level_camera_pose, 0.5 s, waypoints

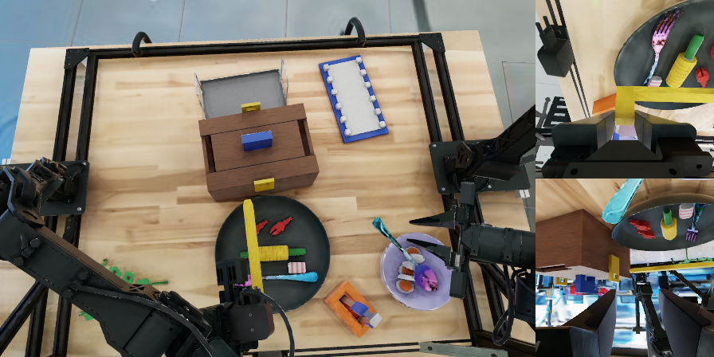R 259 571 63, -84 50 22, -26 0 -97, 29. L -14 614 -72, 57 82 7, -15 1 99, 21. Camera 748, 0 96 27, 100 0 0
R565643266416550522474500403029 L497654232557582507485501599021

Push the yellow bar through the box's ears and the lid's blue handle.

R565643266416550522474500403030 L508648236556582510481501598000
